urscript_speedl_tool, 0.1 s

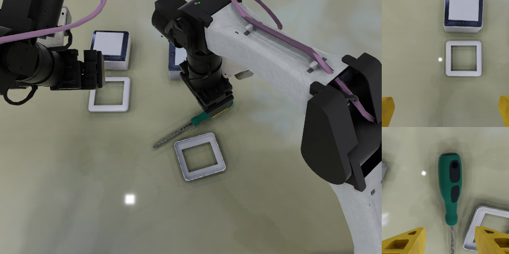R 32 650 373, 7 100 4, 53 0 -85, 43. L -221 553 367, -2 88 47, 100 0 3, 94. Camera 730, 0 90 43, 100 0 0

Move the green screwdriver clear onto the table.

speedl(in_tool([-0.002, -0.002, 0.004, 0.00, 0.00, 0.00]), a=5) # right
rq_move(137) # right
speedl(in_tool([0.000, 0.000, 0.000, 0.00, 0.00, 0.00]), a=5) # left
rq_move(0) # left
